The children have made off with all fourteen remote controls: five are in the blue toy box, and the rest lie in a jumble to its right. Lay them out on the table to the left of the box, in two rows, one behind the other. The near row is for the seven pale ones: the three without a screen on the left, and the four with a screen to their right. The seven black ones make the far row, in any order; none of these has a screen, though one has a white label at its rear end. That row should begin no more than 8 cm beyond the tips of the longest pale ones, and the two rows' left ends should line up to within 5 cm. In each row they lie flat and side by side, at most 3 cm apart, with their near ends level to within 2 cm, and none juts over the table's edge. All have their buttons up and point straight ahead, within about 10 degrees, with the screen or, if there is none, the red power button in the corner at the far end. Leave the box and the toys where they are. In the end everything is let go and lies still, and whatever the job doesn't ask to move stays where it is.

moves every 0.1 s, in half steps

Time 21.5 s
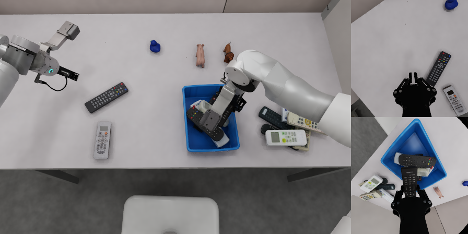C569 R552681330508599506418504558045e606596270 L420694362512593534592503460009e399612263

R439488505498490502490 L516502490500510498540
R420490506496486501490e440470535 L533502481498520498535
R392496505495482503490e418472544 L553500470501530496522
R387498511498482502490 L566496464503534496511
R377512509495480503490 L580502454503542494500
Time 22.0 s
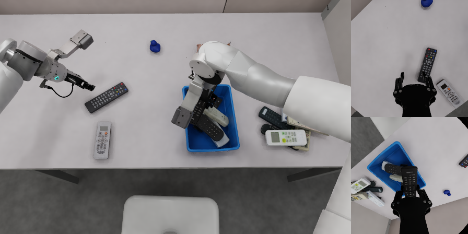C569 R530679331505600503412503547045e590592279 L430695356520593531583501444063e397611261

R373520506495480503490 L591506450503550492500
R378538505495480503490e391518534 L571526463505546493500
R382550504495480505490e389524525 L546544479505540495500
R414564505496484501490 L522560491502522498500
R435572504496486501490 L510562500
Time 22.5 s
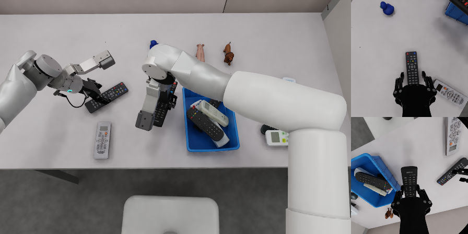C569 R499690333501600500404501529045e564599287 L446703349535590525558500419063e399613263

R463564502496490501490 L506550503
R480554499498494502490 L506538501
R496530501 L502518502500500500460
R500512498 L500506502500500500460
L500500502500500500460
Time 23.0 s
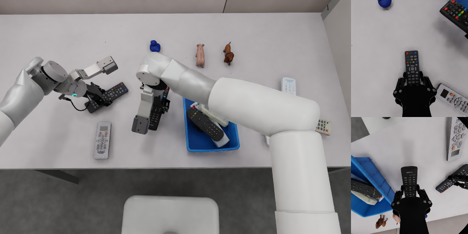C569 R495698333500600498403500526045e558605287 L446709349535590525558500419046e401616264

L502500500500500500460
L502500500500500500460
L502500500500500500460
L502480500
Re492490499 L500460500
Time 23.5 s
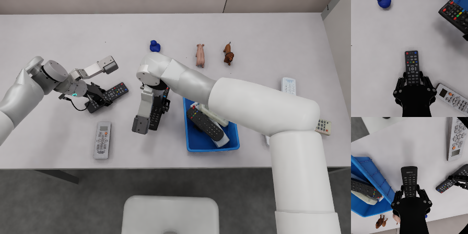C569 R495698333500600498403500526045e558605287 L447707349535590525558499419046e400615264

Re492490499 L462448520498478502490
R502498502 L423450537495458505490
L391454552497442506490
L380456558499434504490e488510488
L369466558502432502490e491520491
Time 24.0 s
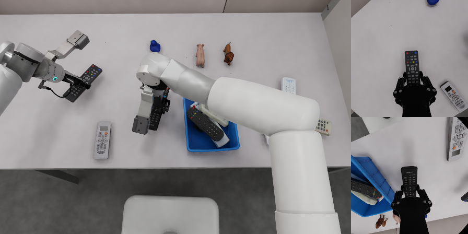C569 R495698333500600499403501525045e558604287 L427698358520592532585500447046e398613262

L374474557504432499490
L383490548504438499490
L396500544506444499490
L428516531506460499490
L452524519504472499490
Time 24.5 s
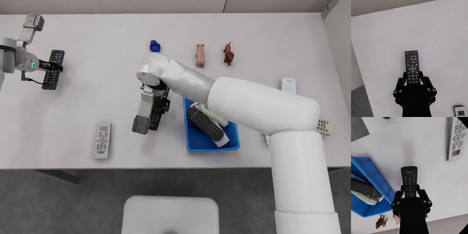C569 R495698333500600498403501525045e557604287 L399696370501590543600500498046e400619263

L480518509502486498490
L495504503
hold
hold
hold
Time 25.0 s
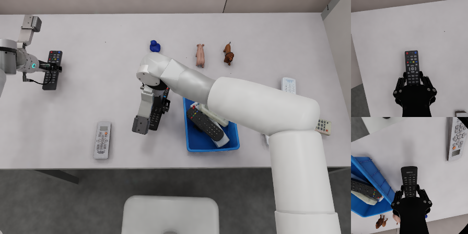C569 R495698333500600498403500525045e557604287 L397698371499590543600500501046e401620264

hold
R500518500 L498516500
R502536498498498500490 L496532499
R505548497 L497546495
R503550496 L499550496500500502490
R502542498 L501540496
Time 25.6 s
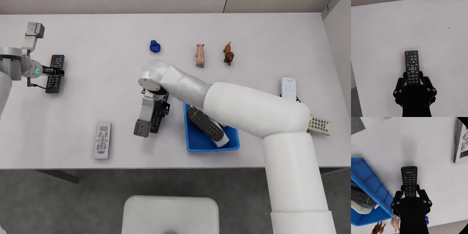C569 R495706333500600498403500525045e556608287 L397705371499590544600500502046e402624264

R502532498 L501530496
R502516500500500498514 L498516500498500502514
R500508498500500498514 L498508500498500502509
R502502498500500500512e506512499 L500502500500500500507
R504502499e508514499
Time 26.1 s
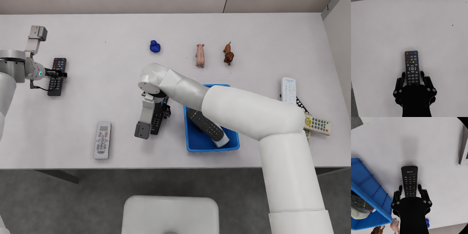C569 R495710333501600498403501524057e555611287 L397708371499590544600501502054e404625265

R500478498 L498478498
R498454498 L500456498
R499418504500500500515 L526436492502502500509
R499396504500500500515 L551434484502506500509
R549414498501518506510 L594446468502510498507
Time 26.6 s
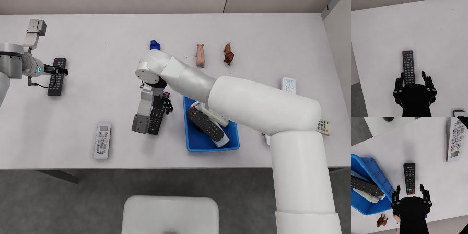C569 R497694332500600497404501527071e561603286 L403697368498590544600501501062e397621260

R599442485502538510500 L618460456502510498500
R633466478498546510500 L634472446502514498500
R628470472498542512500 L630476446504514499500
R632476474496544512500 L628478447504512499500
R632476472494546511500 L630480448502512498500
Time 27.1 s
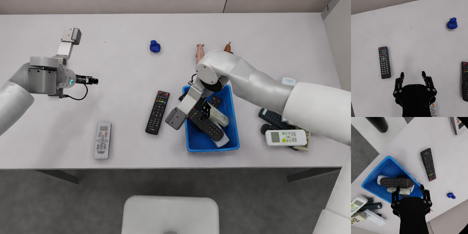C569 R528686326489599497422494563072e594595277 L434690355503589546600501492063e392621255

R632480474494546511500 L630482448502512498500
R632480474494544513500 L632482446504512499500
R631482476494544513500 L632486446504512499500
R633484476492546511500 L634488446502514498500e530524527
R634488474490546511500 L632494446502514498500e539528533
